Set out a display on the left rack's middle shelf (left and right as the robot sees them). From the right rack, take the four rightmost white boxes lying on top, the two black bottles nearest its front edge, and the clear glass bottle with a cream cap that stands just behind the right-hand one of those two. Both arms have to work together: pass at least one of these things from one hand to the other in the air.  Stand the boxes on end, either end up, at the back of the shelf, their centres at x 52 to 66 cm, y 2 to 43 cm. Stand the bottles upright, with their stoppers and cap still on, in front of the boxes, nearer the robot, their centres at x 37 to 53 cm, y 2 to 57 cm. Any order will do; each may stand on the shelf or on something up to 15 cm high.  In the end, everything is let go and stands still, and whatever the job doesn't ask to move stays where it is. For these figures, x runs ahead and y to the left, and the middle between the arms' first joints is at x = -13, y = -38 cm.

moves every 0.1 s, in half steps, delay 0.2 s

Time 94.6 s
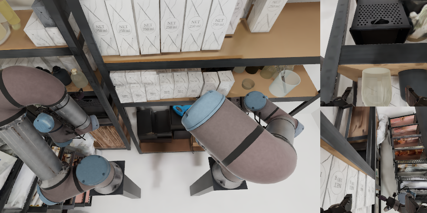C560 R534702364409538519479500402087 L369708400502542591400500502087

hold
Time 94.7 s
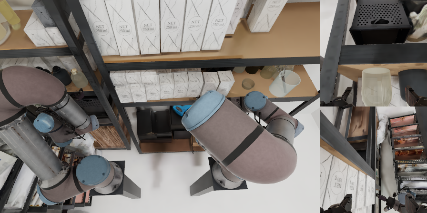C560 R534702364409538519479500402087 L369708400502542591400500502087

done
